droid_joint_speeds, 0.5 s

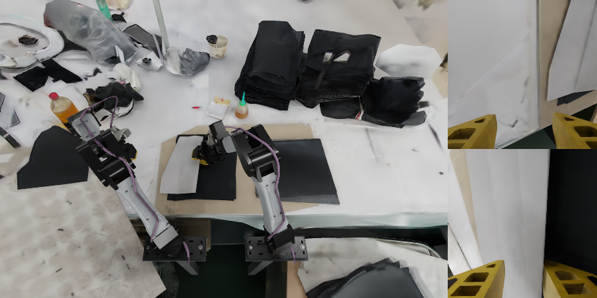R joints 25 131 72 -5 -38 40, 371 119 36, 5 71 -70, -8 -70 -71, 28. L joints 40 133 109 -83 19 43, 323 374 124, -2 -43 -90, -1 -90 43, 42. Camera -151 19 1009, 51 -1 -86, 0 -100 1

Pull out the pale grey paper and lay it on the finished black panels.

[-0.25, -0.32, -0.09, -0.45, -0.06, -0.33, 0.70, 0.00, 0.00, 0.00, 0.00, 0.00, 0.00, 0.55]
